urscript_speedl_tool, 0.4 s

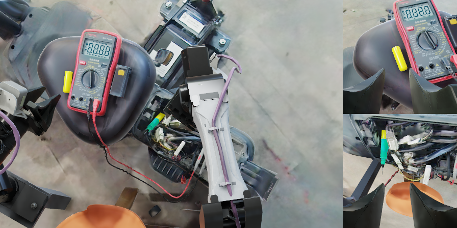R 12 901 244, -16 97 16, 80 23 -56, 35. L -264 760 260, 47 17 87, 88 -2 -47, 36. Camera 993, 0 96 27, 100 0 0

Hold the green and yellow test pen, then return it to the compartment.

speedl(in_tool([-0.014, -0.011, 0.069, 0.04, -0.08, 0.03]), a=5) # right
rq_move(170) # right
speedl(in_tool([-0.020, 0.013, -0.003, 0.00, 0.14, -0.01]), a=5) # left
rq_move(172) # left
